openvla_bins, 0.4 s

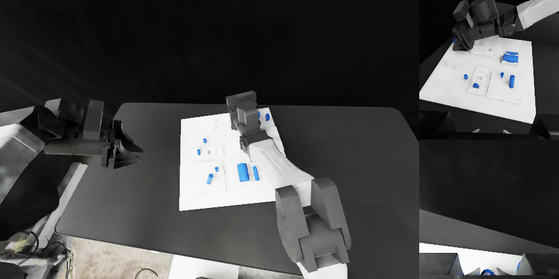R 106 -91 726, -15 -58 80, 97 -23 2, 19. L -200 47 505, 87 9 49, 24 78 -57, 31. Camera 598, -12 -54 -83

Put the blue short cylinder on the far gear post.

128 130 130 127 128 128 0 128 128 128 128 128 128 110
